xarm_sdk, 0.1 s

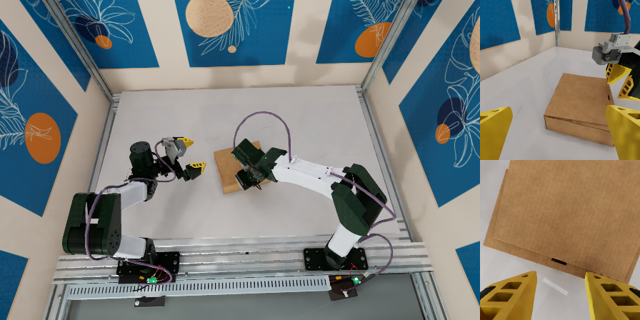R 266 -33 89, 34 19 -92, 55 -83 2, 45. L 323 147 160, 48 -86 -17, -87 -49 0, 92. Camera -170 -9 956, 50 1 -86, -2 -100 -2
right.set_servo_cartesian([266.1, -33.4, 88.8, 178.5, -22.8, 33.9])
right.set_gripper_position(414)
left.set_servo_cartesian([323.2, 146.5, 159.5, 178.6, -80.0, -59.5])
left.set_gripper_position(843)

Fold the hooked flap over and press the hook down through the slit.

right.set_servo_cartesian([243.7, -55.7, 141.9, 179.7, -26.2, 32.8])
right.set_gripper_position(786)
left.set_servo_cartesian([323.1, 146.5, 159.4, 178.3, -80.0, -59.2])
left.set_gripper_position(850)
